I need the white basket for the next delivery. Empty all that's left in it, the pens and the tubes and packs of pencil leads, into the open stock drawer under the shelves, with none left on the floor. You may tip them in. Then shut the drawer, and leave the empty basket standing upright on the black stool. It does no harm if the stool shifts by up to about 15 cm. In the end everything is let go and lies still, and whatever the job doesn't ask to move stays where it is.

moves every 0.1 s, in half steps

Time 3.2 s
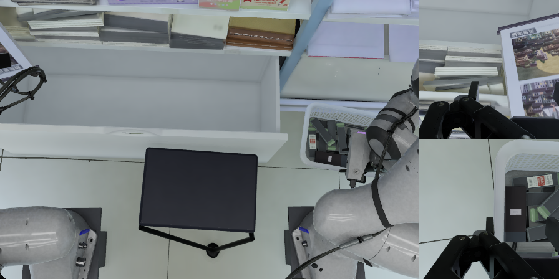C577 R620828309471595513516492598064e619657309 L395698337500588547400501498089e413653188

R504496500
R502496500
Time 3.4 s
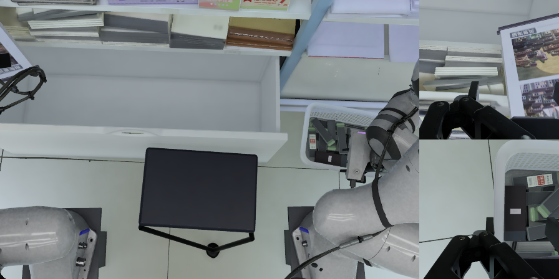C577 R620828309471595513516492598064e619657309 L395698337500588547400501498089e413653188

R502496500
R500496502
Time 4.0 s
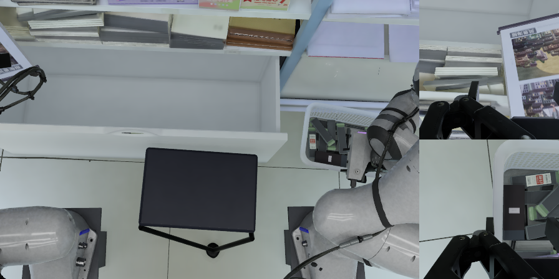C577 R620828310471595513516491598064e620657309 L395698337500588547400501498089e413653188

hold
hold
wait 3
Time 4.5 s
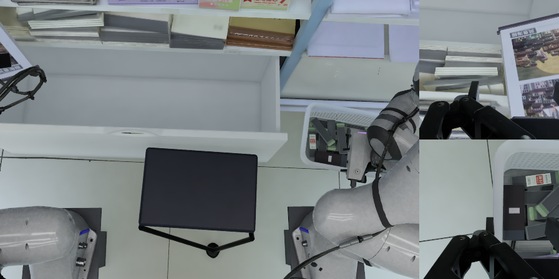C577 R620828310471595513516491598064e620657308 L395698337500588547400501498089e413653188

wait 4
R512522497
R526544493
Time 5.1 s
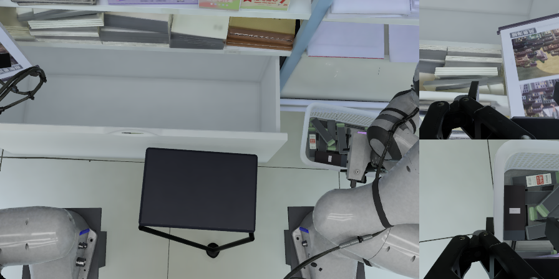C577 R620828309471595513516491598064e620657309 L395698337500588547400501498089e413653188

R537578490
R543610488500502502500
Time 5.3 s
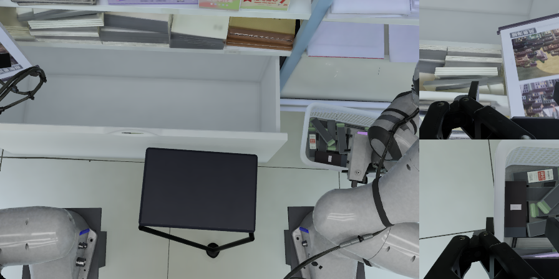C577 R622830309472595513517491598064e621660310 L395698337500588547400501498089e413653188

R535622488
R525624489
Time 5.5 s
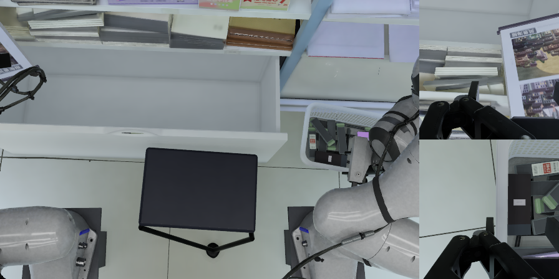C577 R624837308472595513518491598064e623666313 L395698337500588547400501498089e413653188

R516606491
R512588497
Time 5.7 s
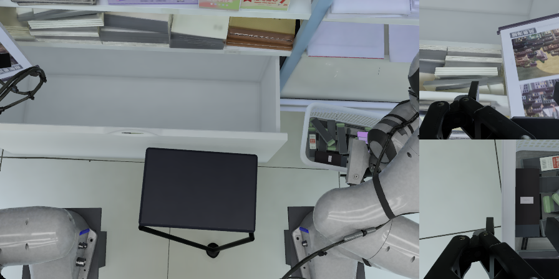C577 R625843308471595513518492598064e625672316 L395698337500588547400501498089e413653188

R510562498502498500460
R512542501502498500460
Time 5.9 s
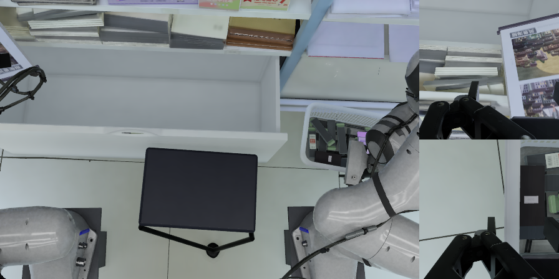C577 R625846307471595513518492598057e626676317 L395698337500588547400501498089e413653188

R510530500502500500460
R510522500502500500460
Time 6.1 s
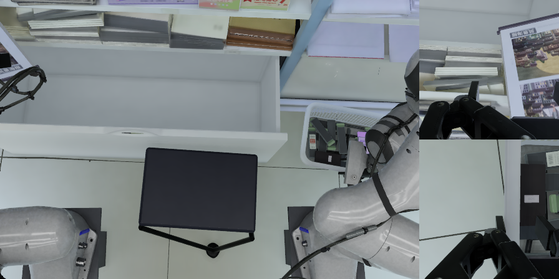C577 R625847308471595513518492598039e626676318 L395698337500588547400501498089e413653188

R508520498502500500460
R506520498502498500466
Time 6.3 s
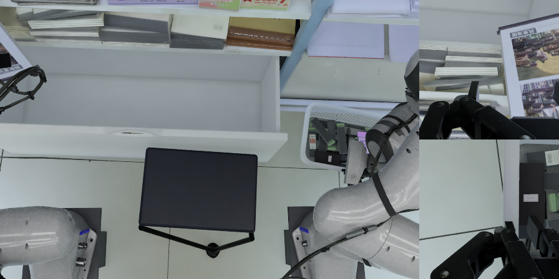C577 R625847308471595513518492598021e626677318 L395698337500588547400501498089e413653188

R504520496502498502475
R502516496500498502484
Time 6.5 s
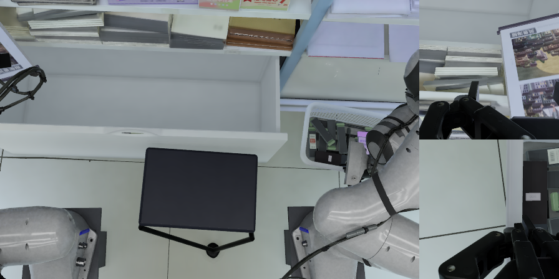C577 R626848308471595513517491598007e627678318 L395698337500588547400501498089e413653188

R502510500500500500493
R502508500500500500494
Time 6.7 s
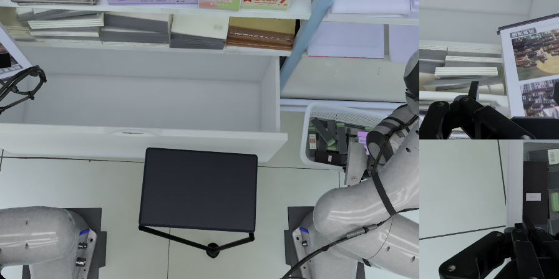C577 R626848308471595514517491598006e627678318 L395698337500588547400501498089e413653188

R502508500500500500494
R502508500
R502508500
R502508500
R502508500
R502508500
R502508500
R502488496502500500494
R502466492506500498494
R503428486512500499494
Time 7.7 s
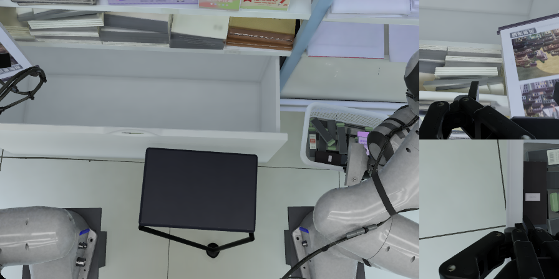C577 R626848307471594515517490598006e627677318 L395698337500588547400501498089e413653188

R501390478516500497494
R497394482514502497494
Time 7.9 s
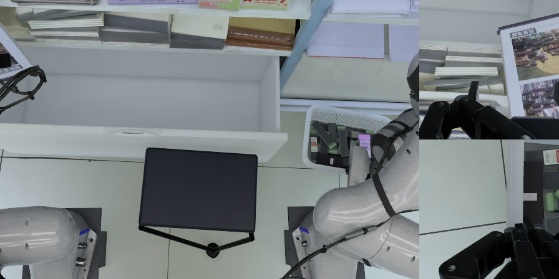C577 R627844305472595516517488598006e627674316 L395698337500588547400501498089e413653188

R492410494512502499494
R490432508512502501494
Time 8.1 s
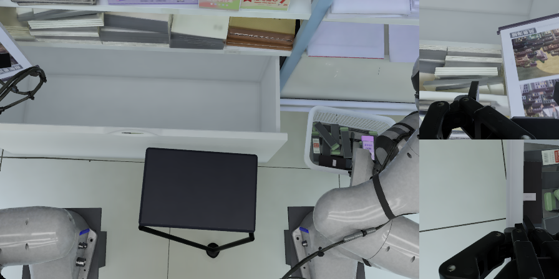C577 R627840303473594518517486598006e626670314 L395698337500588547400501498089e413653188

R489450512510500500494
R492462510508500500494
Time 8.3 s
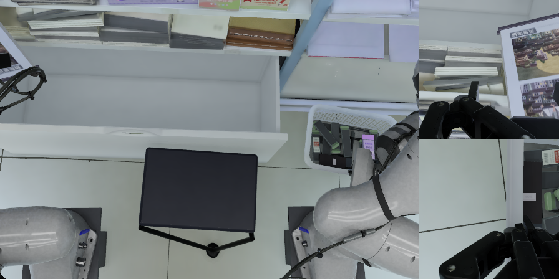C577 R627839304472594519517485598006e626668314 L395698337500588547400501498089e413653188

R494466508506500500494
R496468510
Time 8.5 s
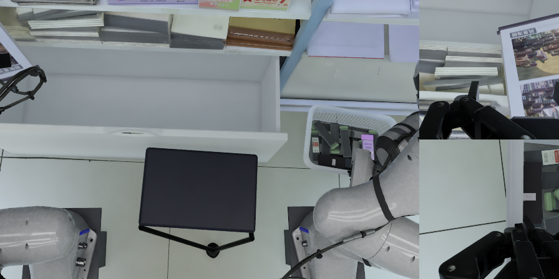C577 R626837303472594519517485597006e625667313 L395698337500588547400501498089e413653188

R501474512
R503482512
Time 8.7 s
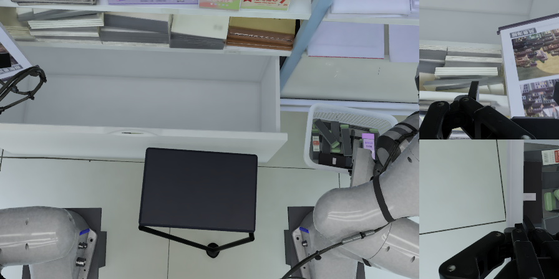C577 R626835304472594520517484597006e625665312 L395698337500588547400501498089e413653188

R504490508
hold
